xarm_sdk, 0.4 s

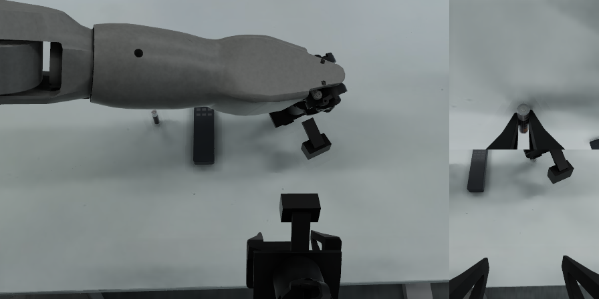R 558 -131 155, 36 57 -74, 84 -55 -1, 69. L 731 95 14, 4 36 -93, -99 12 0, 10. Camera 404 -213 805, 22 34 -91, 83 -55 0
right.set_servo_cartesian([557.9, -131.2, 155.4, -179.3, -42.3, 56.5])
right.set_gripper_position(651)
left.set_servo_cartesian([731.3, 94.7, 13.7, 180.0, 21.1, -97.1])
left.set_gripper_position(90)

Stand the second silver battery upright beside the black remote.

right.set_gripper_position(660)
left.set_servo_cartesian([729.2, 95.1, 15.5, 180.2, 20.3, -97.3])
left.set_gripper_position(35)
